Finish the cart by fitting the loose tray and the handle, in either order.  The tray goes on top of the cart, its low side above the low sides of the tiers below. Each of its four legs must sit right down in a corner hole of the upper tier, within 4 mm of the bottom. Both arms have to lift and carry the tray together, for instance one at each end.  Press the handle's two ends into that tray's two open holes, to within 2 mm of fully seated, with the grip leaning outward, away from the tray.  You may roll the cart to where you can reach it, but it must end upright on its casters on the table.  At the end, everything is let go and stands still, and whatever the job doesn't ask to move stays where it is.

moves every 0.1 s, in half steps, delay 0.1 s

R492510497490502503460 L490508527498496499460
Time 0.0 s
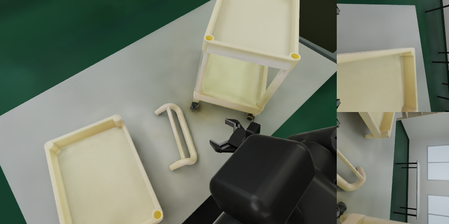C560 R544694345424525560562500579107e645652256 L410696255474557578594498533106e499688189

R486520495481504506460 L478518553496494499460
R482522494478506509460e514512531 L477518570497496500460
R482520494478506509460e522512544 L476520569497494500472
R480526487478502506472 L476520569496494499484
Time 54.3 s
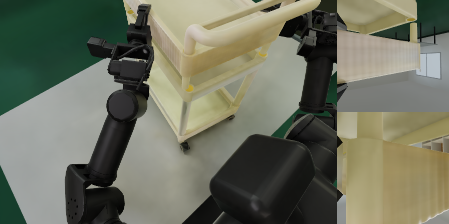C560 R568609404405501532499400502041e626671337 L486605396518502598500400502075e458646270

R512494507e513490502 L516486502
R511494506 L516486502504500501490
R511496506 L514486501e490478500
R511494506 L514486501e487474498
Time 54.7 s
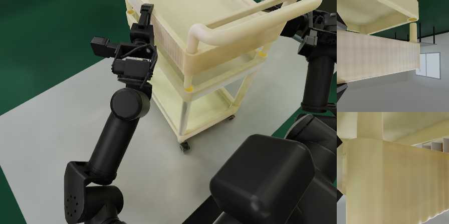C560 R570610406405501532500400502041e627670337 L488605397517502598500400502075e457644270

R508492503 L514484498
R506490502 L510482497
R504490501 L508482496
R503490500 L508482496
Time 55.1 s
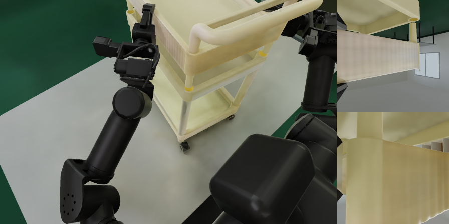C560 R571610406405501532500400502041e627670337 L489606398517502598500400502075e456641270

R503490500 L508484496
R503490500 L508484496
R502492501 L507486498
R502496501 L505488496
L504492498
L504494498
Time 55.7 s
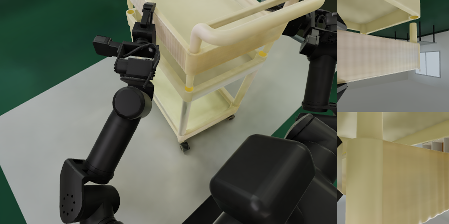C560 R571609406405500533500400501041e628670337 L489604397518501598500400501075e456641270

L503496500
L503496500
L503496500
hold
R499506504 L502502501
R498508506500498500490 L500506503
R497512508 L499510504
R497512508 L499512504
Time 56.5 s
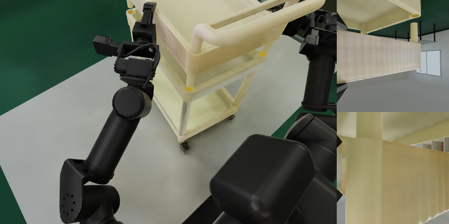C560 R572609407405499532501400500041e627670338 L489604398518500598501400500075e456641270

R497512508 L499512504501498498490e491488496
R497512508 L499512504e491484496
R496510505500498500490 L500508503
R499506502
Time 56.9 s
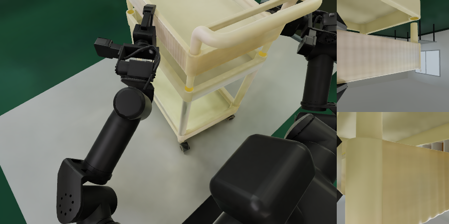C560 R571611408405500532500400500041e627670338 L489606398517499598500400499075e455640269

R499504502
hold
hold
hold
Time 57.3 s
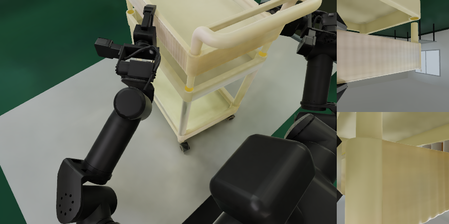C560 R571611409405500532500400500041e627670338 L489607398517499598500400499075e455640269

hold
R498508499 L500506500
R498516496 L499514502
R498522496498500499490 L499518502
R498522496 L499518502497500500490
R498524496 L500522500e492494494
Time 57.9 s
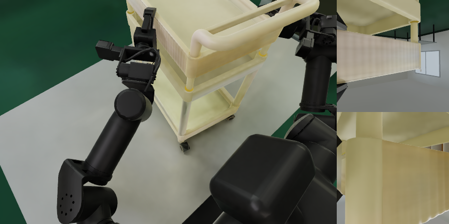C560 R571614409405500532500400500041e626671337 L489609399517500598500400500075e455640269

R497528498 L500526500e492496491
R500528497 L500524500
R500518497 L500514500
R497516498 L498514499
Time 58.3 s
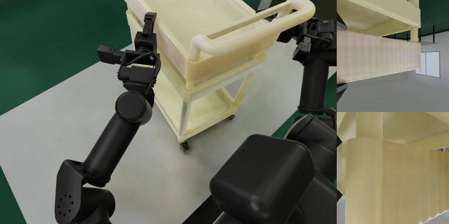C560 R571618409405500532500400501041e626672335 L489613399517500598500400500075e454640268

R497514498 L498512499
R497516498 L500514500
R500516497 L500514500e494492495
R500516497 L500514500e492490494
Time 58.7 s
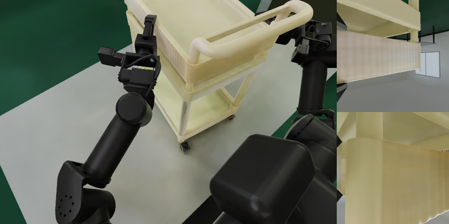C560 R571620409405500532500400501041e625673335 L489616399517500599500400500075e454641268

R498514496 L500510500
R497512498 L500508500
R498510499 L500508500
R498510499 L500508500
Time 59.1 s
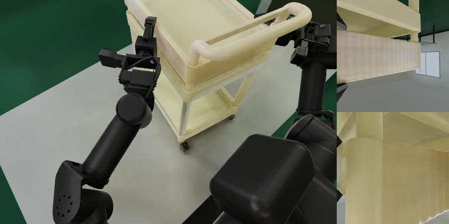C560 R571621408405500532501400500041e625674334 L489617399517500598500400500075e453640267

R497510498 L500508500
R497510498 L500508500
R498510499 L500506500
R498510499 L500506500
R497510498 L500506500
R497510498 L500506500
R498510499 L500506500
R498510499 L500504500
R497510498 L500504500
R497510498 L499504502
R498510499 L499504502
R498510499 L500504500
R497510498
R497510498
R498510499
R498510499
R497510498498500499523 L500502500500500500514
R497510498498500499523 L500502500500500500514
R498510499498500499520 L497502500498500499512
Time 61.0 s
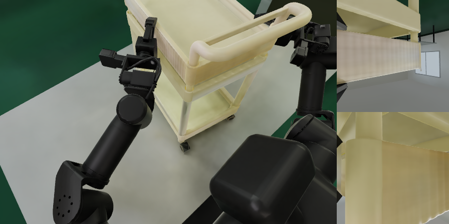C560 R571622408405500532500400501050e625674334 L490618399518500598501400500080e453640267

R501498498500500500506 L490494500
L490492500
L492494501
L494496501
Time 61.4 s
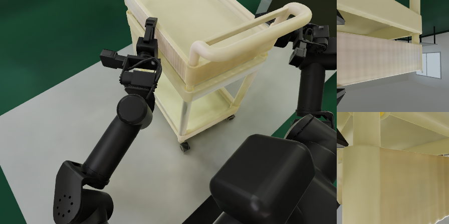C560 R571623408405501532500400501063e625674334 L490618399518501598500400501088e452640266

R522498497 L478496476
R540498493 L465496454
R532500497 L471500466
R527500498 L482502471
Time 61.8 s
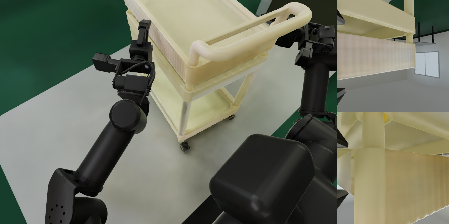C560 R575623407405500532500400501063e627674333 L485617393517500599500400500088e449641262

R528500496 L484502468
R528498499 L477502468
R523500500 L484502475
R521500498 L492502487
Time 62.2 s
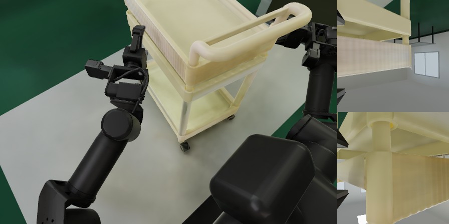C560 R580622406405500532500400501063e629673332 L481617388517500599500400500088e446642256

R518500499 L500502497
R516500499
R514500498
R513500500
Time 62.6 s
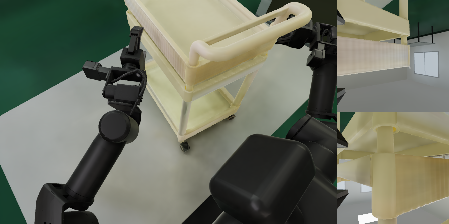C560 R584622406405500532500400501063e630672332 L480617387517500599500400500088e445642255

R512500501
R510500500
R511500498
R508500499
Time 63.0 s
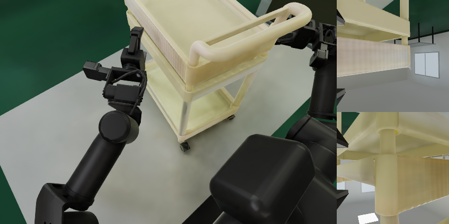C560 R586622406405500532500400501063e631671331 L480617387517500598500400500088e445642255

R504500501
hold
hold
hold
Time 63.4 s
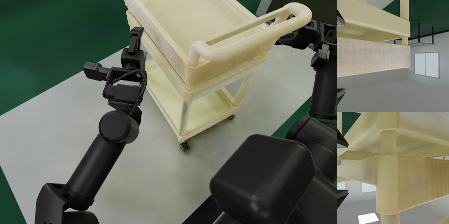C560 R587622405405500532500400501063e631671331 L480617387517501598500400501088e445642255

hold
hold
hold
hold
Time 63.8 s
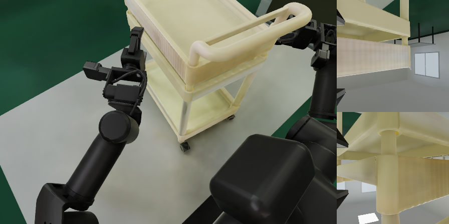C560 R587622406405500532500400501063e632671331 L480617387517501598500400501088e445642255

hold
hold
hold
hold
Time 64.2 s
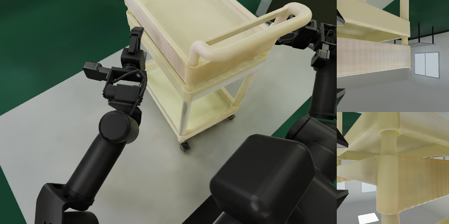C560 R587622406405500532500400501063e632671331 L480617387517501598500400501088e445642255

hold
hold
hold
hold
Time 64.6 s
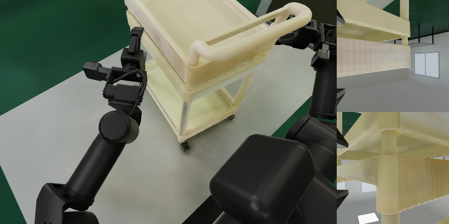C560 R587622406405500532500400501063e632671331 L480617387517501598500400501088e445642255

done
